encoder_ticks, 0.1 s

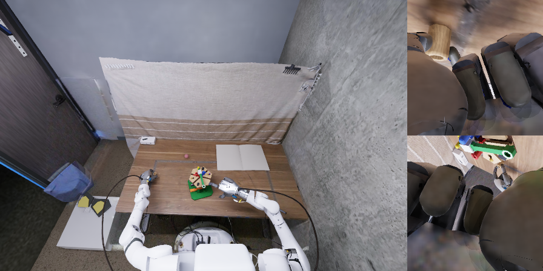R joints -62 -41 5 -132 -40 37 27, 419 -34 278, 23 48 -85, -65 -57 -50, 92, tips -25 -114 238, -28 -219 239, 4 -138 136, 28 -137 128, 36 -151 114. L joints 35 48 33 -63 6 9 7, 672 467 24, 37 -33 -87, 68 73 1, 21, tips -52 153 219, -51 183 221, -24 140 124, -1 144 121, 16 150 113. Camera -42 73 1317, 67 -2 -74, -2 -100 1
1347,1581,2108,551,1594,2471,2357,92,-25,-114,238,-28,-219,239,4,-138,136,28,-137,128,36,-151,114,2441,2594,2427,1328,2115,2149,2128,21,-52,153,219,-51,183,221,-24,140,124,-1,144,121,16,150,113

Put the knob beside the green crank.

1347,1581,2108,551,1594,2471,2357,94,-25,-114,238,-28,-219,239,4,-138,136,28,-137,128,36,-151,114,2441,2594,2427,1327,2115,2152,2127,0,-52,153,219,-51,183,221,-24,140,124,-1,144,121,16,150,113
